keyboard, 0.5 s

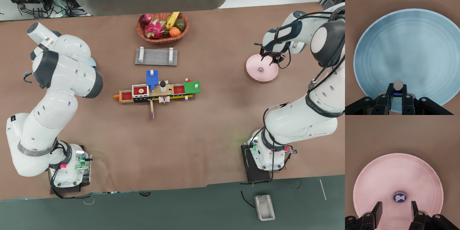R 558 1035 714, 0 100 0, 81 0 -59, 48. L -561 1067 684, 23 97 -1, 3 0 100, 14. Camera 1121, 0 94 34, 100 1 0

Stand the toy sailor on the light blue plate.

L> d3 f2 j20 x14
